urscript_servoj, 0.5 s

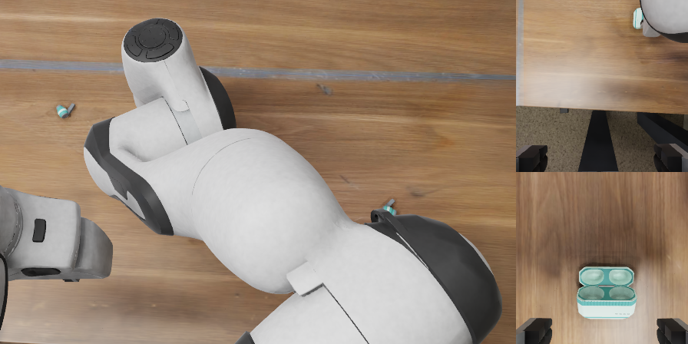R joints 41 47 -10 -91 10 137 164, 583 122 64, 0 0 -100, -100 4 0, 78. L joints -1 -39 1 -160 -1 119 45, 321 246 304, -2 -2 -100, 1 -100 2, 78. Camera 154 1 1008, 37 0 -93, 0 -100 0
servoj([0.7159, 0.8149, -0.1718, -1.5949, 0.1830, 2.3883, 2.8580]) # right
rq_move(1) # right
servoj([-0.0093, -0.6814, 0.0095, -2.7886, -0.0193, 2.0849, 0.7816]) # left
rq_move(0) # left

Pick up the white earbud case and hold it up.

servoj([0.7965, 0.8866, -0.2623, -1.5872, 0.3130, 2.4289, 2.7833]) # right
